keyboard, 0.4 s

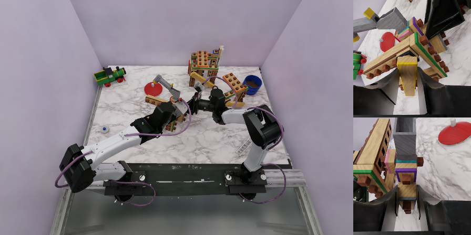R 52 805 510, -94 16 30, 34 48 81, 31. L -27 741 446, 33 49 80, 65 49 -57, 31. Camera 939, 2 87 48, 100 -2 0

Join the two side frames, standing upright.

R> a1 r1 s2 x31 L> f1 x31
